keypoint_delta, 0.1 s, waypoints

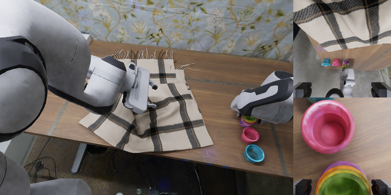R 478 753 449, 0 100 0, -91 0 41, 78. L 30 591 457, 85 53 -7, 8 0 100, 78. Camera 807, 0 80 60, 100 0 0

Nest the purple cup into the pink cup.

R498504502505499498497500503 L500500500500500496501500505
